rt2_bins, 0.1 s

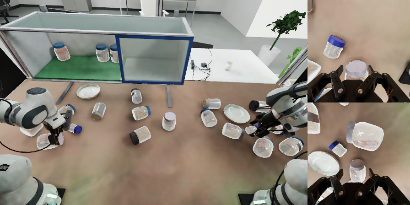R 367 -561 112, 16 29 -94, -91 41 -3, 88. L 306 573 52, -7 11 -99, -97 -24 4, 87. Camera -144 34 822, 71 -1 -71, 2 -100 3

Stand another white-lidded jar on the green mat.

0 128 128 128 128 128 128 0 128 128 127 128 128 128 0
